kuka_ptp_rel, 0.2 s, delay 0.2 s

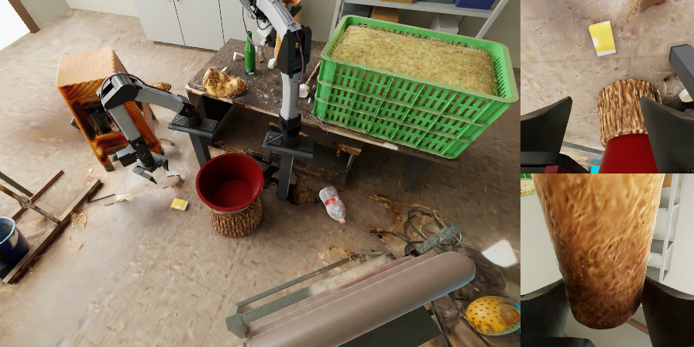R joints 48 94 115 -93 68 -103, 321 -131 878, 76 -54 -36, 60 79 9, 76. L joints 141 135 44 2 3 63, -212 371 268, 1 6 -100, 98 -20 0, 86. Camera -767 -314 1318, 55 16 -82, 27 -96 -1

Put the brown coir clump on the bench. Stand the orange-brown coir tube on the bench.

R: PTP_REL {A1 1.41, A2 1.04, A3 -8.46, A4 5.05, A5 -1.25, A6 2.22}
R: GRIP(60.2)
L: PTP_REL {A1 1.80, A2 9.80, A3 6.16, A4 3.91, A5 0.19, A6 -0.30}
L: GRIP(87.0)
